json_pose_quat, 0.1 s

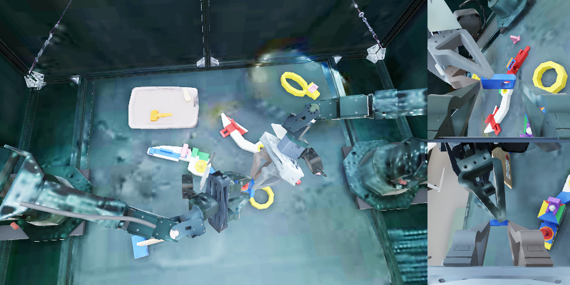R -25 -79 166, -52 56 -64, 82 12 -56, 23. L -35 -59 154, 44 -81 -40, -59 7 -80, 54. Camera -168 27 795, 37 -3 -93, -9 -100 -1
{"right": {"position": [-0.025, -0.079, 0.166], "rotation": [0.424, -0.665, -0.614, 0.000], "gripper": 0.023}, "left": {"position": [-0.035, -0.059, 0.154], "rotation": [0.003, 0.403, -0.733, 0.549], "gripper": 0.054}}

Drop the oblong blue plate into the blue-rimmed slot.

{"right": {"position": [-0.023, -0.081, 0.166], "rotation": [0.423, -0.666, -0.614, -0.001], "gripper": 0.011}, "left": {"position": [-0.045, -0.043, 0.161], "rotation": [0.002, 0.402, -0.734, 0.547], "gripper": 0.055}}
